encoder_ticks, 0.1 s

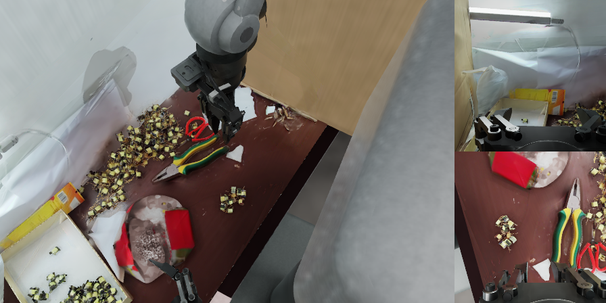R joints 70 74 -130 125 114 -25 0, 304 -133 176, -2 5 -100, 93 -36 -4, 34. L joints 124 -69 -30 -135 -7 -1 -8, 292 191 218, 94 -15 -31, -16 -99 -2, 89. Camera 122 195 842, 21 -40 -89, -89 -46 0
2840,2889,565,3469,3341,1766,2048,34,3463,1258,1711,509,1966,2040,1962,89

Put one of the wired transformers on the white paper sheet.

2742,2911,559,3489,3354,1819,2144,32,3463,1258,1711,509,1966,2040,1962,89
